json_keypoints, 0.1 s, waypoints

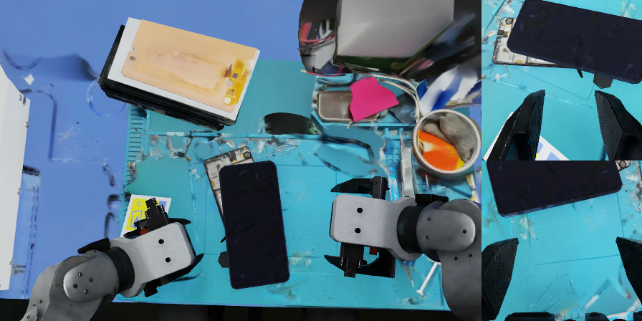R 184 -98 78, 10 61 -78, 99 -13 3, 76. L 164 78 59, 30 -60 -74, -92 -37 -7, 39. Camera 148 -3 704, 18 3 -98, 0 -100 -3
{"right": {"points": [171.6, -171.9, 172.2, 136.6, -92.1, 76.9, 231.3, -104.3, 79.8]}, "left": {"points": [128.6, 150.6, 148.0, 137.2, 67.2, 57.2, 191.7, 89.2, 61.3]}}

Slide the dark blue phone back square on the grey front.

{"right": {"points": [176.9, -128.3, 141.2, 121.7, -65.4, 42.9, 216.3, -55.0, 42.5]}, "left": {"points": [126.0, 131.0, 139.8, 110.0, 58.7, 41.7, 162.4, 66.8, 41.6]}}
